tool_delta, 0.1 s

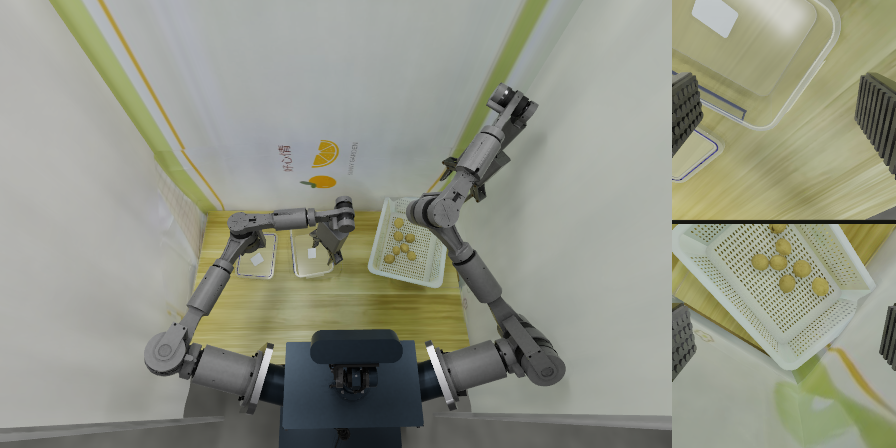R 354 887 571, -20 98 1, -58 -13 80, 81. L -30 1171 487, -20 98 -7, 65 8 -75, 72. Camera 1324, 1 89 46, 100 -1 0

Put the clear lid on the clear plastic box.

R533508501501504472500 L501502500500500500502
